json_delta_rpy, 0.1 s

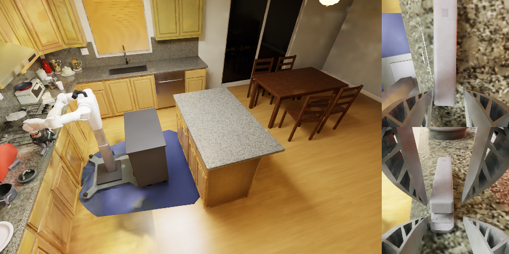R 452 252 7, 12 86 -50, 99 -14 0, 43. L 455 268 40, 1 0 -100, 99 -14 1, 37. Camera -608 2021 1444, -22 -74 -64, -96 28 0

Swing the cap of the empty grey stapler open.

{"right": {"position": {"x": 0.4, "y": -0.3, "z": 0.3}, "rotation": {"roll": 0.1, "pitch": -0.2, "yaw": 0.0}, "grip": 0.00}, "left": {"position": {"x": -0.4, "y": -0.1, "z": 0.3}, "grip": 0.19}}
